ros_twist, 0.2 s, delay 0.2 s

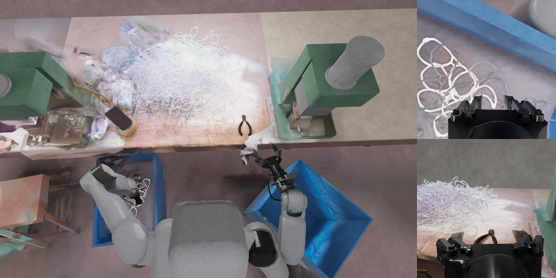R 415 -310 144, 92 29 -25, 29 -96 -2, 88. L 223 428 -407, -18 3 -98, -87 -47 14, 37. Camera 79 -38 1154, 35 -1 -94, -3 -100 0

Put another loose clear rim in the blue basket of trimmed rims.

right_twist: {linear: {x: 0.000, y: 0.000, z: 0.000}, angular: {x: 0.00, y: 0.00, z: 0.00}}
right_gripper: {position: 0.088}
left_twist: {linear: {x: 0.060, y: -0.128, z: 0.212}, angular: {x: 0.00, y: 0.00, z: -0.01}}
left_gripper: {position: 0.050}
